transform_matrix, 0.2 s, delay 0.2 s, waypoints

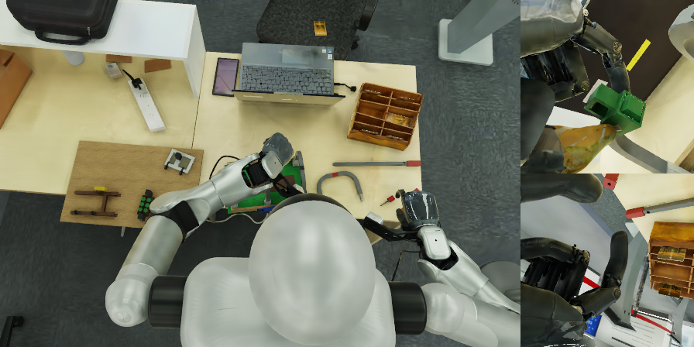R 291 -341 189, 42 5 -91, 90 12 42, 29, tips 27 109 126, 18 144 135, 2 107 74, -19 110 78, -39 109 74. L 433 14 149, 26 38 -89, -82 57 0, 18, tips 55 -116 112, 56 -140 128, 28 -105 67, 7 -114 72, -12 -119 68. Camera -21 46 1323, 33 1 -94, 3 -100 0
right matrix: -0.126 0.899 0.419 0.291 0.992 0.118 0.047 -0.341 -0.007 0.421 -0.907 0.189; gripper: 0.029; thumb: 0.027 0.109 0.126; index: 0.018 0.144 0.135; middle: 0.002 0.107 0.074; ring: -0.019 0.110 0.078; little: -0.039 0.109 0.074
left matrix: -0.507 -0.821 0.262 0.433 -0.726 0.571 0.383 0.014 -0.464 0.004 -0.886 0.149; gripper: 0.018; thumb: 0.055 -0.116 0.112; index: 0.056 -0.140 0.128; middle: 0.028 -0.105 0.067; ring: 0.007 -0.114 0.072; little: -0.012 -0.119 0.068

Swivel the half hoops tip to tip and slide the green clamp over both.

right matrix: -0.119 0.900 0.419 0.291 0.993 0.111 0.043 -0.341 -0.008 0.421 -0.907 0.189; gripper: 0.034; index: 0.018 0.143 0.135
left matrix: -0.626 -0.707 0.329 0.429 -0.625 0.707 0.330 0.022 -0.466 0.001 -0.885 0.149; gripper: 0.000; index: 0.056 -0.141 0.128
